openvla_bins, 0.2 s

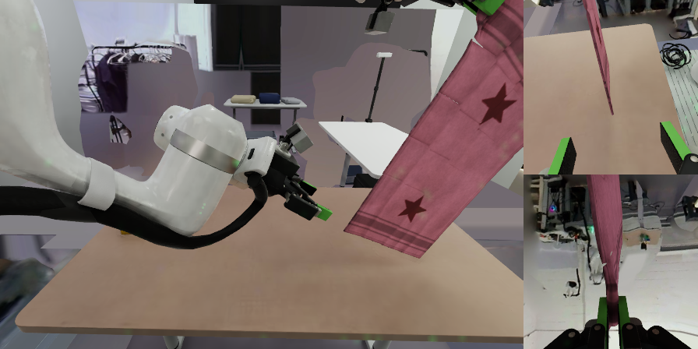R 372 -281 364, 87 47 14, 10 -45 89, 12. L 128 62 479, 84 43 32, 10 45 -89, 87. Camera 498, 2 -89 -45

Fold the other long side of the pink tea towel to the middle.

128 128 128 128 128 128 1 128 128 128 128 128 128 253
